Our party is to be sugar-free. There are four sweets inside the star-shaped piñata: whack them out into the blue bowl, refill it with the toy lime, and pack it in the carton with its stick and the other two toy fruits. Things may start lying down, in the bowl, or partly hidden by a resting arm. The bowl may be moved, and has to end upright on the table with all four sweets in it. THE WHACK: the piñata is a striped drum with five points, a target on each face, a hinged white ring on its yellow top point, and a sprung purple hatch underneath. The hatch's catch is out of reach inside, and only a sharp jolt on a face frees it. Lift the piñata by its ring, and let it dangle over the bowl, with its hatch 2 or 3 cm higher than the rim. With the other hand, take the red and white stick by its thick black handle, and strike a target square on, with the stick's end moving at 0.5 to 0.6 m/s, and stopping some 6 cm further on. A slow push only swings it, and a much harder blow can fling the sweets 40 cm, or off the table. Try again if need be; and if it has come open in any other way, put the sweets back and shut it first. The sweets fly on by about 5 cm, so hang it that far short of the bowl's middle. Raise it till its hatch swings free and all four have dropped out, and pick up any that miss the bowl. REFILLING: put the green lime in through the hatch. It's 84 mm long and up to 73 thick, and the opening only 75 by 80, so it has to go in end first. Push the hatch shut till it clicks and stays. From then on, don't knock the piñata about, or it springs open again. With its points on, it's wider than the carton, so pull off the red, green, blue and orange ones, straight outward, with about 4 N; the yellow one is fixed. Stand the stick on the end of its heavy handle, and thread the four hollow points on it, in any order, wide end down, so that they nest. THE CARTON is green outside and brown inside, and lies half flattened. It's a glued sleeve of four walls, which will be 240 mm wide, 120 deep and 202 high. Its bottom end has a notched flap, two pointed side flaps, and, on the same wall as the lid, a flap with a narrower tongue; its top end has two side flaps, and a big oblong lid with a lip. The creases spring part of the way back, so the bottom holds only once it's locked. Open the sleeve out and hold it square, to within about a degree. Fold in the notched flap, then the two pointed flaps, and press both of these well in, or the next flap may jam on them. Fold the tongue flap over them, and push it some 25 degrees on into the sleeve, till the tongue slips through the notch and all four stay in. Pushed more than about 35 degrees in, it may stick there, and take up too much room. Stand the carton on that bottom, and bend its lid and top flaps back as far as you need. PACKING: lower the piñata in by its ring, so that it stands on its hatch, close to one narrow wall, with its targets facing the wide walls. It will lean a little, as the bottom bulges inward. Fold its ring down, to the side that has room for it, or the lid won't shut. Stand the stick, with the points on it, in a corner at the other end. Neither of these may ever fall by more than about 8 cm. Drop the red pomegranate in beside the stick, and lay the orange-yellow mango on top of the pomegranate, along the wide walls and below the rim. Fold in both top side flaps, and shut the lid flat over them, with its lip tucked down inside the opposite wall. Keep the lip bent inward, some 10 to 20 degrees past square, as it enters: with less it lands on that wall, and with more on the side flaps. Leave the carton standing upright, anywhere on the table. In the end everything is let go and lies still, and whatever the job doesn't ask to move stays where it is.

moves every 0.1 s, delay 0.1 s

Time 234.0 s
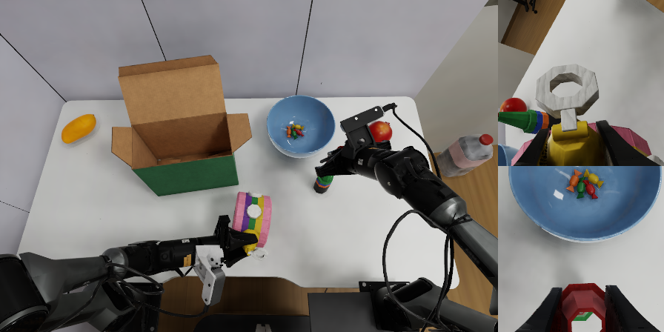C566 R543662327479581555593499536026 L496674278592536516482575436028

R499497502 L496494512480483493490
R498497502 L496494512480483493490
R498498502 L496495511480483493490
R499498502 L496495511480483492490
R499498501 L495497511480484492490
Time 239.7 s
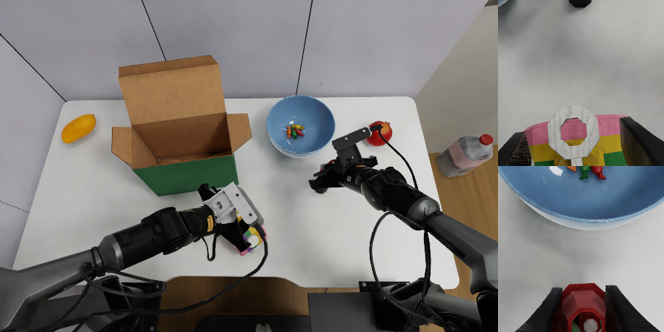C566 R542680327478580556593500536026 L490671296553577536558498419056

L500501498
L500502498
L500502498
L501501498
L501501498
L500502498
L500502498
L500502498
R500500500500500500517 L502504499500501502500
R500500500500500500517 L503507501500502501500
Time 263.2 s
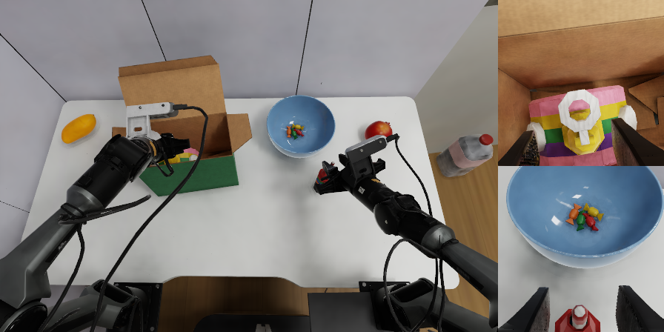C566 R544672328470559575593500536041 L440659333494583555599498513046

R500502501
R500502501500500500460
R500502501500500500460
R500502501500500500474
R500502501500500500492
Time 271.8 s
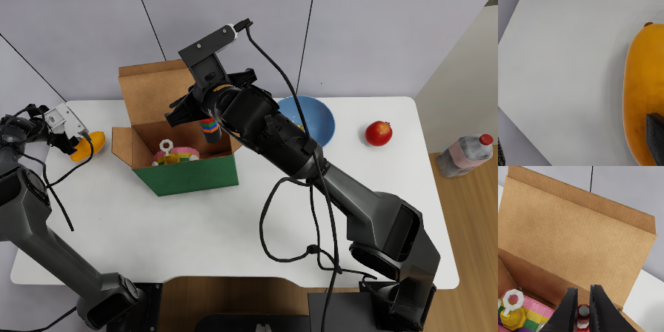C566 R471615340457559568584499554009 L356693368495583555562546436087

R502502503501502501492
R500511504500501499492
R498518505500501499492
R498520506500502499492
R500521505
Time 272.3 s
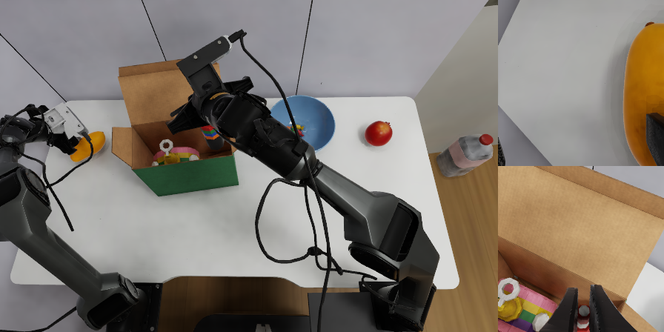C566 R469623340459564566584497555009 L356693368495583555563546437087

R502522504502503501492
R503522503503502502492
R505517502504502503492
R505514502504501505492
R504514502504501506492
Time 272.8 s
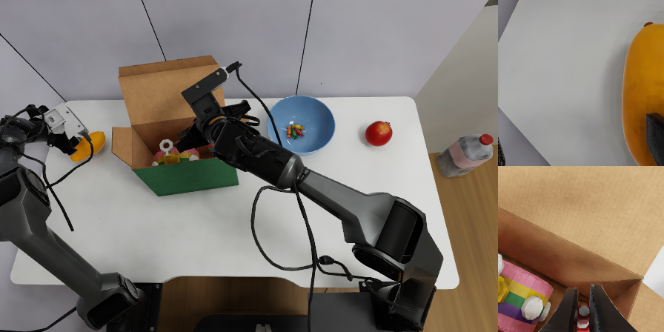C566 R469643340464568564584494554009 L356693368495583555563546437087

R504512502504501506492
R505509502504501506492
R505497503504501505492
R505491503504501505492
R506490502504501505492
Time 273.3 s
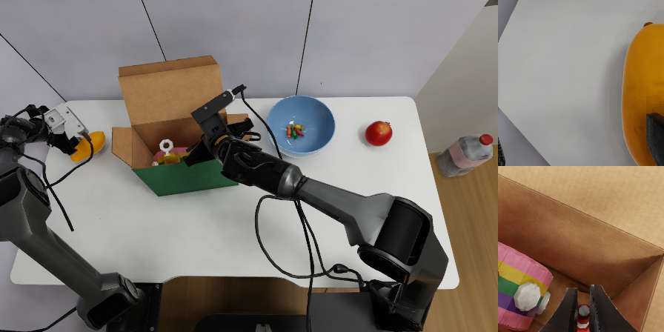C566 R470656339463567564584495554009 L356693368495583555563546437087

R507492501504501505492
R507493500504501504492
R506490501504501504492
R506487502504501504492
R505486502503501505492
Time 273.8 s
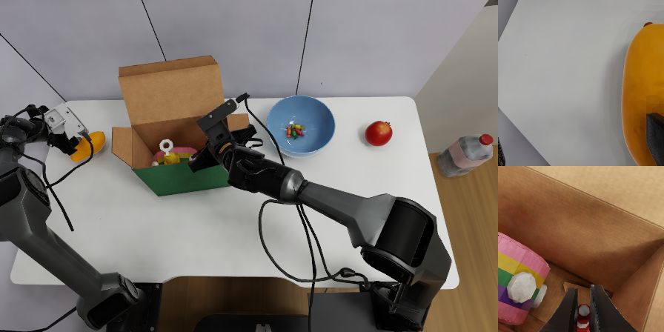C566 R471661338462567564584495554009 L356693368495583555563546437087

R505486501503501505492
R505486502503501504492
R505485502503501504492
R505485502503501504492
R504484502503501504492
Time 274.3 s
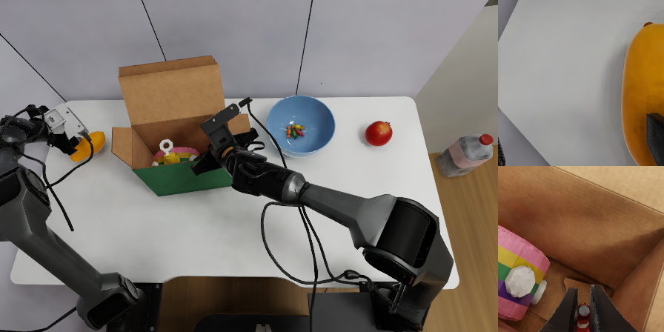C566 R472664337462567564584496555009 L356693368495583555563546437087

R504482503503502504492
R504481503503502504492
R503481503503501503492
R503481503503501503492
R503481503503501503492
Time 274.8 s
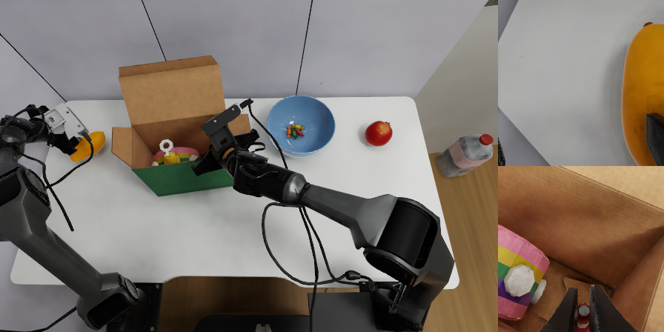C566 R472664337462567564584496554009 L356693368495583555563546437087

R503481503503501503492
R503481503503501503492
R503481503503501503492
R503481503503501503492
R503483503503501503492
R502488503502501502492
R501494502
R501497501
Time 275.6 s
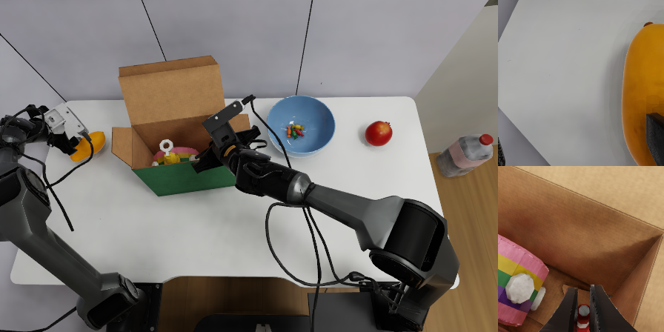C566 R473660338460564566584497554009 L356693368495583555563546437087

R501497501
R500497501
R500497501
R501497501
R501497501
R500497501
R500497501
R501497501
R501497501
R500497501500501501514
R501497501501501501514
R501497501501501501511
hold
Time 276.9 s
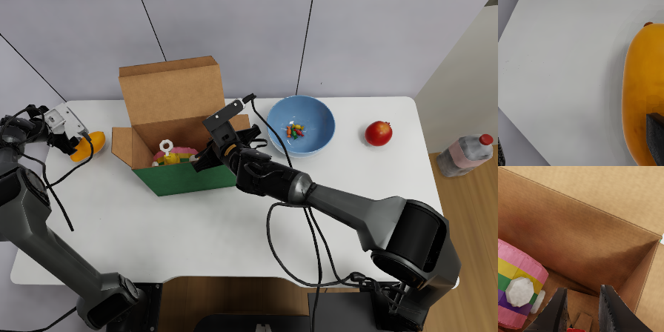C566 R473658338460563567584497554021 L356693368495583555563546437087

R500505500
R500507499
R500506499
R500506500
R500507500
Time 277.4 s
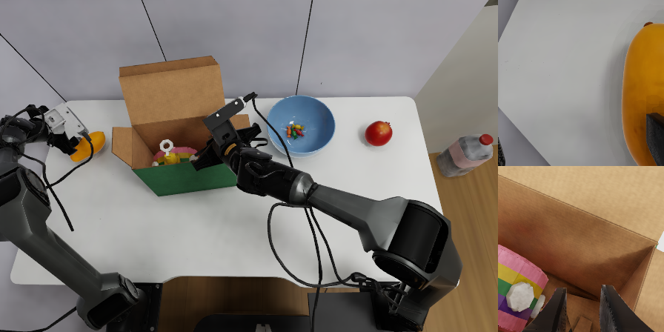C566 R473657338459562567584497554021 L356693368495583555563546437087

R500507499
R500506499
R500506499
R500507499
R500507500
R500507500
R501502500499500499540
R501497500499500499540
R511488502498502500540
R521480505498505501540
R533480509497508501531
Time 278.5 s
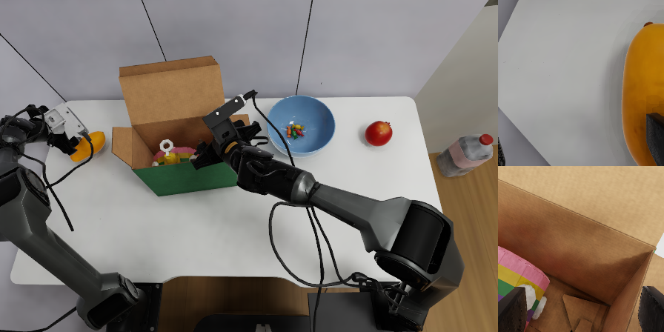C566 R474654339459561567584498554077 L356693368495583555563546437087

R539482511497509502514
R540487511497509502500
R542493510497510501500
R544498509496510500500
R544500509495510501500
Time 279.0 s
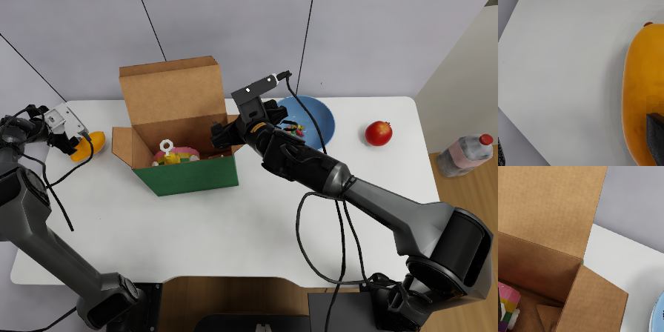C566 R488643344463559572590503544099 L356693368495583555563546437087

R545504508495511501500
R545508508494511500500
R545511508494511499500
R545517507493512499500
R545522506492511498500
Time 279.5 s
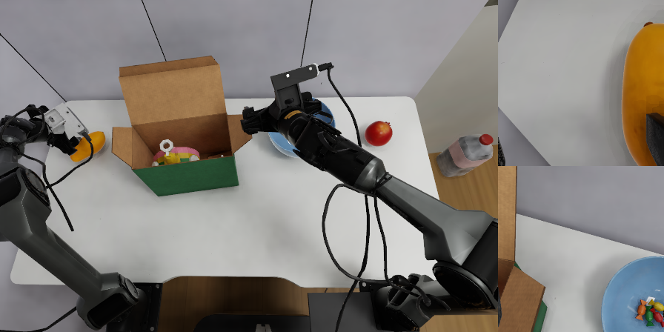C566 R506640348472560575595507530099 L356693368495583555563546437087

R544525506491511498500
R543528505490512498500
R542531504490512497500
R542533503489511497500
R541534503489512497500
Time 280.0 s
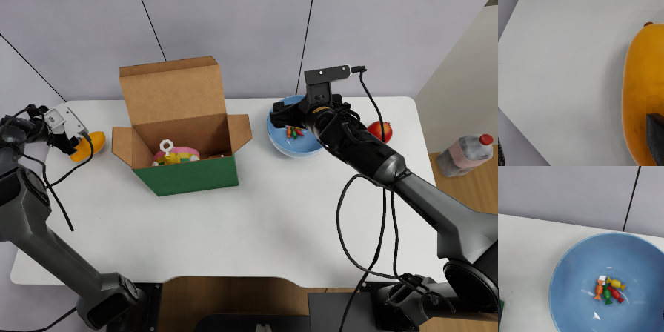C566 R523647352484566574599507515099 L356693368495583555563546437087

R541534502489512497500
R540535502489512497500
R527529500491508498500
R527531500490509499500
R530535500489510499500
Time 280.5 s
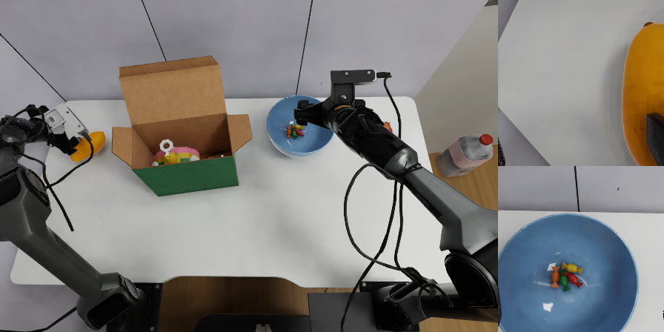C566 R538654354495572570600506500099 L356693368495583555563546437087

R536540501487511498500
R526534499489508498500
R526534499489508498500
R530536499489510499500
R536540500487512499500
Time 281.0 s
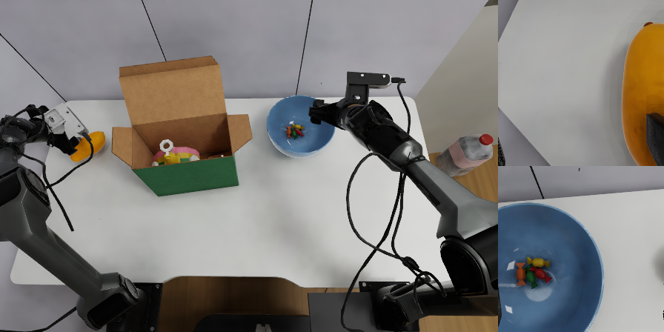C566 R550661356503577564599506488099 L356693368495583555563546437087

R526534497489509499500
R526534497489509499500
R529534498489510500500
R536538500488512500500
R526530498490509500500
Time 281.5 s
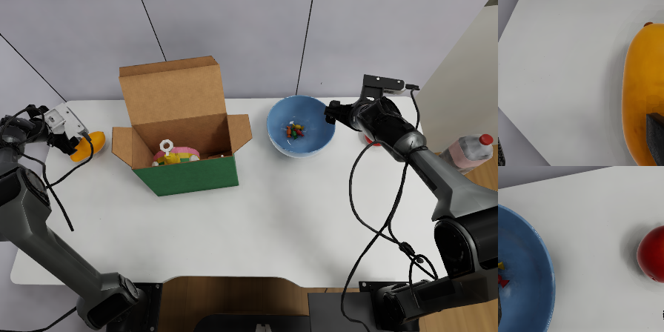C566 R562671358512582555596504474099 L356693368495583555563546437087

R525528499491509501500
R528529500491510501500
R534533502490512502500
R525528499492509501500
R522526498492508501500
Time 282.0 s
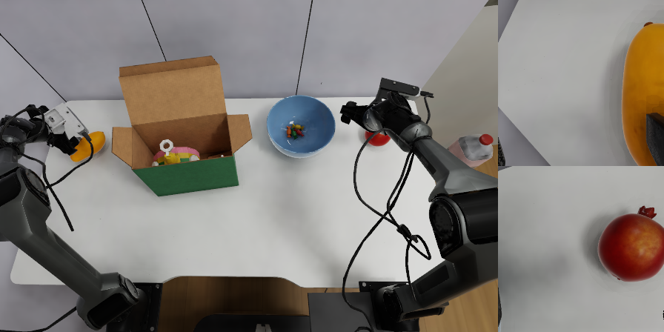C566 R575680359518587546592502461099 L356693368495583555563546437087

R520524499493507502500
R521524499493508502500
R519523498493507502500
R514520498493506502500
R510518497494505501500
